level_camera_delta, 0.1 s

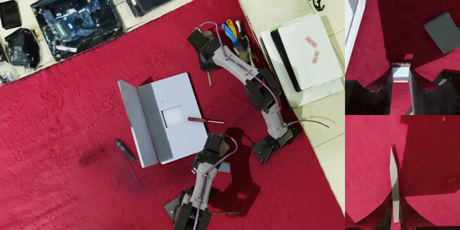R 129 1447 359, 0 99 11, 98 -2 19, 8. L 86 1448 -57, 0 100 -2, 73 -1 -69, 20. Camera 1461, -1 99 11, 100 1 0

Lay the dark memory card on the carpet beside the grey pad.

R497499498501498502492 L500500500500500500480
